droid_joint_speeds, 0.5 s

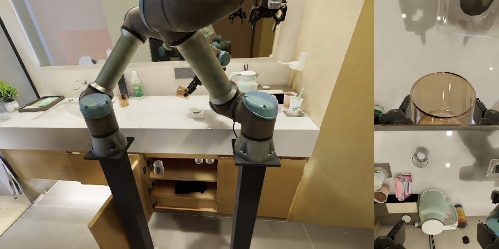R joints 44 -126 111 -95 -70 -41, 374 -372 508, 47 2 -88, 1 100 3, 88. L joints 39 -48 76 -81 -62 -153, 556 40 140, 1 72 -70, -100 -4 -5, 72. Camera -611 -147 574, 86 14 -50, 13 -99 -6

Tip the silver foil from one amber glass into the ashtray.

[0.00, 0.00, 0.00, 0.00, 0.00, 0.00, 0.00, 0.39, -0.36, 0.48, -1.05, -0.42, 0.56, 0.64]
